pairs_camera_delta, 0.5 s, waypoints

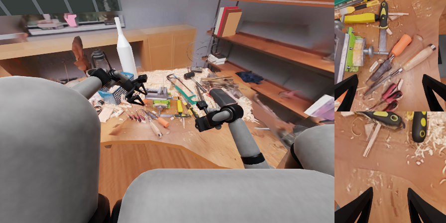R 182 75 644, -17 29 94, 94 -25 25, 47. L -131 -72 658, 63 55 54, -4 72 -69, 89. Base. Camera 597, 0 -69 -72

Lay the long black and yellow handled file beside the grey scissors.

R: position x=+0 y=+0 z=+0 grip=+1 | L: position x=+0 y=+0 z=+0 rotation rx=+0.0 ry=+0.1 rz=+0.1 | base forward=+26 left=-1 turn_left=+0.0
